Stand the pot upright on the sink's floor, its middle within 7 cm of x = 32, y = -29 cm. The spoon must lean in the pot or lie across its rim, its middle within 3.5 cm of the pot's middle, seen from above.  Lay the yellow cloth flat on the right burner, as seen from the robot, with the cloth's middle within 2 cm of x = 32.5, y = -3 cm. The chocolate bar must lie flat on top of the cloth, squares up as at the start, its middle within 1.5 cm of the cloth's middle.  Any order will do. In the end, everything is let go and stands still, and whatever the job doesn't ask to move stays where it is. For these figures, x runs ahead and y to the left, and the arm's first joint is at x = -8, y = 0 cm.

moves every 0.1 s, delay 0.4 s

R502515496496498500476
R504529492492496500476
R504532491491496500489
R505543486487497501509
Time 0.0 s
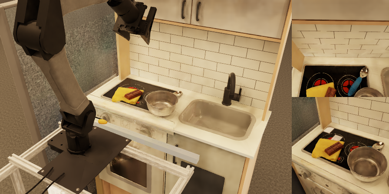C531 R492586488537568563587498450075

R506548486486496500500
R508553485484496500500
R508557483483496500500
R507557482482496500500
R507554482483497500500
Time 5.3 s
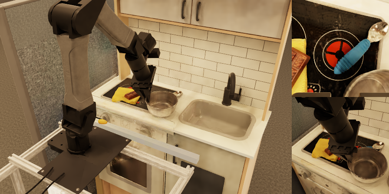C531 R500640479530590532592482466005

R499477503503500499496
R498485501
R499487501
R500486503
R501486504503500498496
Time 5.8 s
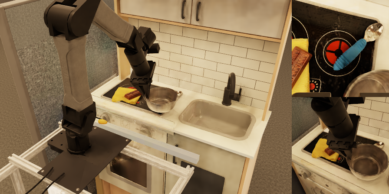C531 R500635478529590532592482466005

R501488504503500498496
R501494503
hold
R500502499
R500502499
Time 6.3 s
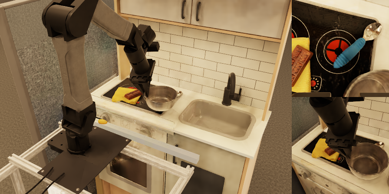C531 R499632478530590533592482466005

R500502500
hold
R500502500
hold
R500502500
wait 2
R504502490500499501496
R509503480501498502496
R523503480
R534503482499497500496
R540501491499496498496
R533501499499495498496
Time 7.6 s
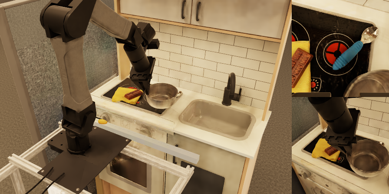C531 R500632477529590534593483466005

R535500502500495498496
R537500503500495499496
R544500503500496499496
R533500501500496499496
R531502499499496500496
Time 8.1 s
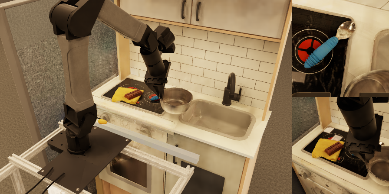C531 R514632472529590533592483465005

R532503498499495501496
R541505498499496501496
R531504497499497500496
R529507495500496499496
R528511494501496499496
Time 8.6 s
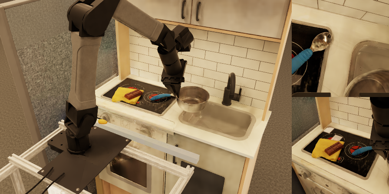C531 R529632473529590534593483466005

R537515493502496498496
R534513492501497497496
R531520496502497495496
R527527502503497493496
R526532505504497492496
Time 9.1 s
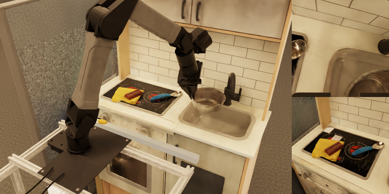C531 R543635471529589535593483467005

R515535502502497495496
R505533496500498498496
R499529494499499501496
R498522495
R498520495499499501496
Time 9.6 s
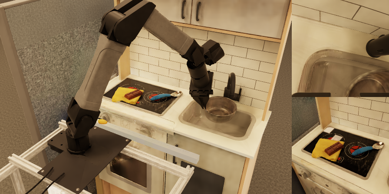C531 R552645470532587537592479468005

R497519494
R496520494
R496517494
R496516493498499502496
R496515494
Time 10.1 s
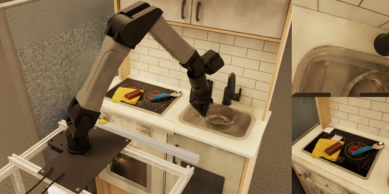C531 R551651470531588536593480468005

R496516493498499502496
R495516493498499502496
R495515493
R496512493
R497511494
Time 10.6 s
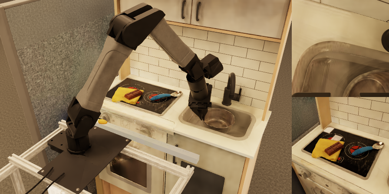C531 R550655469530589535593482468005

R497510494
R497510494
R497510494
R497508495
R499505497
hold
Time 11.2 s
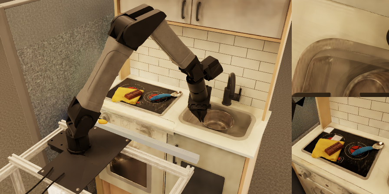C531 R550656469529589535593482469005

hold
hold
hold
hold
R499500500500500501519
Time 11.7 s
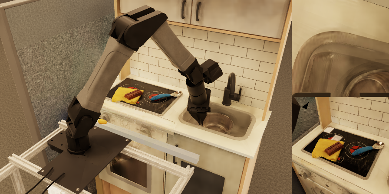C531 R549658467528590534594482470005

R499500500500500501519
R499501500500500501518
hold
hold
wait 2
R497486496
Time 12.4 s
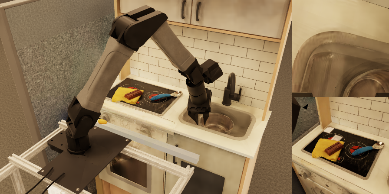C531 R549658467528590534594482470023

R494472493
R491449489
R490426488
R483427499504507497530
R474441510506513498530
R472464513505514501517
R462485517504518504500
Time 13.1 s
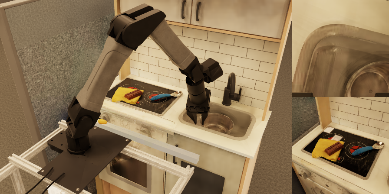C531 R546651464525591533594485469023

R459494519505522504500
R467493515504521502500
R473486519507523498500
R479481524509526495500
R483481520509523494500
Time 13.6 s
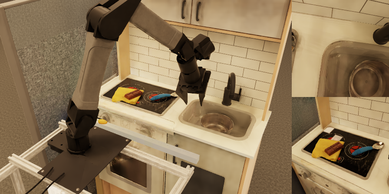C531 R536638469530589534589487455052

R479482523509523494500
R477484524510526494500
R482485519508523494500
R480484521509523494500
R483484519509523493500
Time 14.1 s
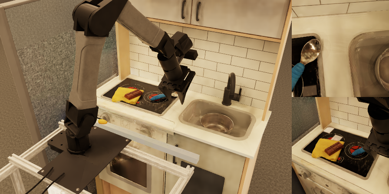C531 R524638477535588531577492437052

R483484517509523493500
R489485513508518494500
R492485510507516494500
R494485508507515494500
R493486508506514494500
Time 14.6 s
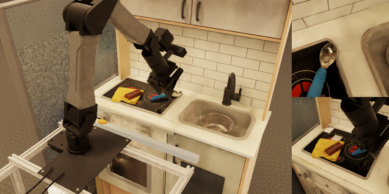C531 R513637486545586526560493421052

R491486509506512495500
R493486507505510495500
R494487505505510495500
R494487504504509496500
R493488505504509496500
